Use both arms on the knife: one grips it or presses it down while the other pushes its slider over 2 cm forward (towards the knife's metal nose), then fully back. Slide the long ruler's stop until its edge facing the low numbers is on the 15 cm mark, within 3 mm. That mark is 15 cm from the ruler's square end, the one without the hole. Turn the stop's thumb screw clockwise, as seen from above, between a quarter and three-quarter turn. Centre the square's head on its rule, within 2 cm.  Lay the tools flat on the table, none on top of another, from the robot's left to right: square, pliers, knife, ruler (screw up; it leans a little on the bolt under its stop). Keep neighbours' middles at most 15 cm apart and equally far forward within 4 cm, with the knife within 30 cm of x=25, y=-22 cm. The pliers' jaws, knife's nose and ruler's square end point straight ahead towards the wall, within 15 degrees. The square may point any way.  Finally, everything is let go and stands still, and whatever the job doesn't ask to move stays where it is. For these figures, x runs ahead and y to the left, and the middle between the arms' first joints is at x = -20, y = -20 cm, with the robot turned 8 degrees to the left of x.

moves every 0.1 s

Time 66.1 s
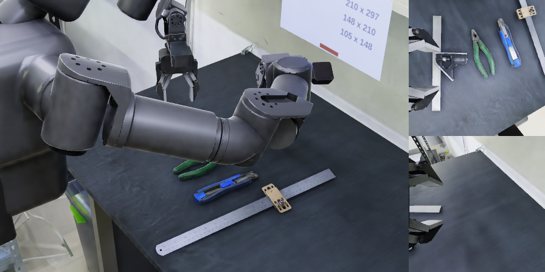C538 R533726578490582556515557419060e516666468 L478722571503599483402500482060e403637607

hold
hold
hold
hold
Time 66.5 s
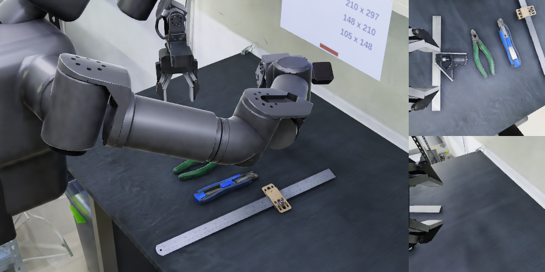C538 R533726578490582556515557419060e516666468 L478722571503599483402500482060e403637607

hold
hold
hold
hold
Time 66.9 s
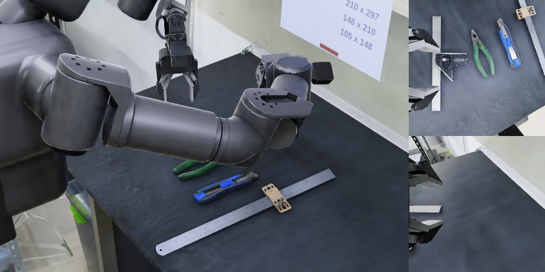C538 R533726578490582556515557419060e516666468 L478722571503599483402500482060e403637607

hold
hold
hold
hold
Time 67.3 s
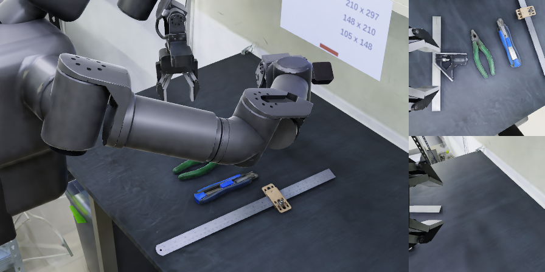C538 R533726578490582556515557419060e516666468 L478722571503599483402500482060e403637607

done
